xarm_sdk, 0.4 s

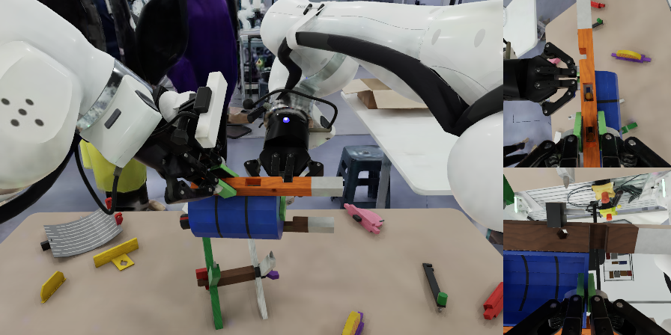R 390 -50 262, -84 13 -53, -17 -98 4, 5. L 369 25 320, 36 -61 -70, -85 10 -52, 19. Camera -90 -28 567, 90 3 -44, 3 -100 -2
right.set_servo_cartesian([389.8, -49.9, 261.8, 175.2, 58.1, -14.1])
right.set_gripper_position(51)
left.set_servo_cartesian([369.2, 24.5, 320.4, -143.3, -28.8, -116.3])
left.set_gripper_position(181)

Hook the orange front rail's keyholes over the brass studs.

right.set_servo_cartesian([389.8, -50.0, 261.7, 175.2, 58.1, -14.1])
right.set_gripper_position(3)
left.set_servo_cartesian([370.5, 26.9, 319.2, -143.0, -29.3, -117.0])
left.set_gripper_position(0)
